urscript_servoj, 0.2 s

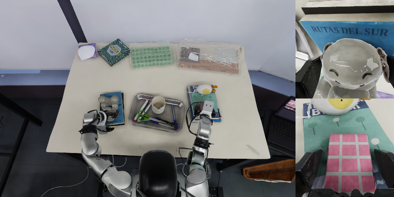R joints -45 -11 -26 13 -3 56 3, 426 -268 60, 81 -22 -54, -26 -97 1, 74. L joints -77 64 -66 49 94 -60 21, 370 262 60, 44 -25 -86, 1 96 -28, 80. Camera -29 23 1052, 45 3 -89, 2 -100 -2
servoj([-0.7783, -0.1985, -0.4524, 0.2338, -0.0486, 0.9707, 0.0462]) # right
rq_move(22) # right
servoj([-1.3460, 1.1134, -1.1585, 0.8625, 1.6443, -1.0464, 0.3697]) # left
rq_move(3) # left

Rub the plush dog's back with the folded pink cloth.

rq_move(35) # right
servoj([-1.3539, 1.1130, -1.1585, 0.8908, 1.6488, -1.0388, 0.3897]) # left
rq_move(13) # left
